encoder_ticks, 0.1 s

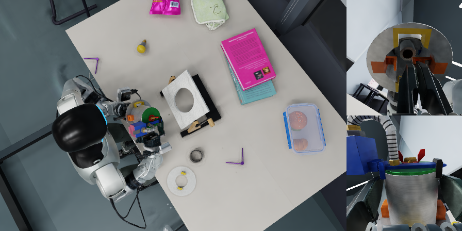R joints 2 -3 2 -35 66 25 48, 204 -31 257, 33 62 71, 89 4 -45, 71. L joints -17 46 -65 -24 -87 -46 -51, 181 19 218, 30 -59 75, -88 13 45, 2. Camera 157 -260 1229, 12 20 -97, 85 -53 0
2069,2018,2071,1649,2797,2330,2591,71,1860,2568,1313,1776,1056,1529,1473,2

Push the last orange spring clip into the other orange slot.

2063,2016,2069,1658,2799,2329,2600,58,1871,2576,1310,1758,1072,1523,1483,0
